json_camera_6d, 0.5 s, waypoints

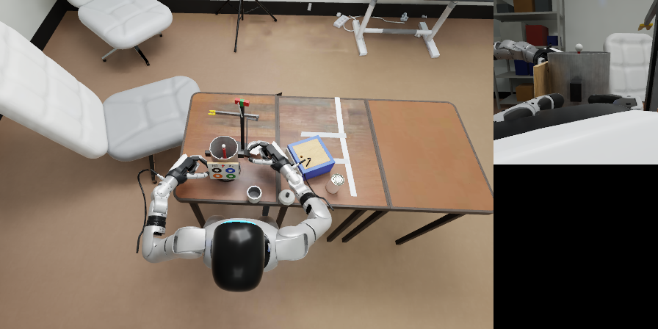R 15 -40 1096, -100 -1 -10, -4 -87 50, 28, tips -20 114 169, -21 154 174, -20 111 95, -39 113 88, -57 125 83. L -155 22 1082, 94 15 30, -4 -84 55, 18, tips 5 120 168, 5 150 170, 13 112 98, 34 115 95, 53 125 92. Camera 1067, 0 -49 -87
{"right": {"position": [0.015, -0.040, 1.096], "rotation": [0.087, -0.498, -0.863, -0.043, -0.867, 0.496], "gripper": 0.028, "thumb": [-0.020, 0.114, 0.169], "index": [-0.021, 0.154, 0.174], "middle": [-0.020, 0.111, 0.095], "ring": [-0.039, 0.113, 0.088], "little": [-0.057, 0.125, 0.083]}, "left": {"position": [-0.155, 0.022, 1.082], "rotation": [-0.335, 0.528, 0.780, -0.040, -0.835, 0.549], "gripper": 0.018, "thumb": [0.005, 0.120, 0.168], "index": [0.005, 0.150, 0.170], "middle": [0.013, 0.112, 0.098], "ring": [0.034, 0.115, 0.095], "little": [0.053, 0.125, 0.092]}}

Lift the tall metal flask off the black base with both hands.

{"right": {"position": [0.015, -0.040, 1.096], "rotation": [0.087, -0.495, -0.864, -0.043, -0.869, 0.494], "gripper": 0.035, "thumb": [-0.020, 0.115, 0.169], "index": [-0.021, 0.153, 0.173], "middle": [-0.020, 0.111, 0.095], "ring": [-0.039, 0.113, 0.088], "little": [-0.057, 0.125, 0.083]}, "left": {"position": [-0.178, 0.012, 1.058], "rotation": [-0.363, 0.430, 0.826, -0.025, -0.891, 0.453], "gripper": 0.025, "thumb": [0.005, 0.121, 0.167], "index": [0.005, 0.149, 0.170], "middle": [0.013, 0.112, 0.098], "ring": [0.034, 0.115, 0.095], "little": [0.053, 0.125, 0.092]}}
